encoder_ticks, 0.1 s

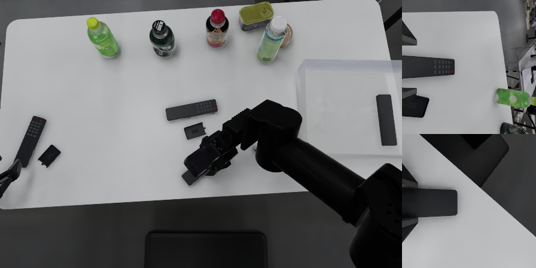R joints -54 -16 90 -53 -3 -10 62, 384 5 20, -32 38 -87, 77 64 0, 38. L joints 4 67 -43 -63 68 -26 -22, 386 537 66, 81 -25 -53, -29 -96 0, 54. Camera 304 1 853, 20 2 -98, 1 -100 -2
1429,1867,3070,1448,2018,1929,2749,38,2093,2811,1555,1328,2824,1748,1797,54

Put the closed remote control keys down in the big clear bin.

1429,1866,3070,1446,2018,1930,2749,20,2093,2811,1555,1328,2824,1748,1797,54
